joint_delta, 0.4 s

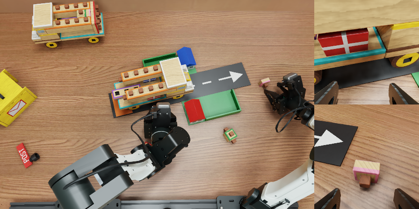R joints -37 114 50 10 -50 -47, 392 -385 38, 77 38 -51, 45 -90 0, 57. L joints -55 103 33 29 -49 -33, 307 22 65, 90 1 -43, 1 -100 0, 54. Camera 31 40 899, 34 -1 -94, -2 -100 0

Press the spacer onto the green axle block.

R521500462597534572499 L500500500500500500501
